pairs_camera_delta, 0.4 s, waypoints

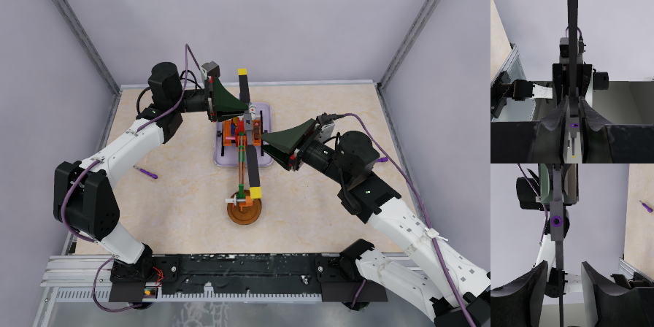R 53 -51 616, -77 -52 36, 6 50 86, 39. L -6 -138 661, 100 -8 3, -1 -49 -87, 10. Camera 855, -2 -49 -87

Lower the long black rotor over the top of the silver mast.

R: position x=-2 y=-6 z=-9 rotation rx=+0.8 ry=-1.5 rz=+1.6 grip=-1 | L: position x=+0 y=+1 z=-3 rotation rx=+0.5 ry=-0.2 rz=-0.9 grip=-10
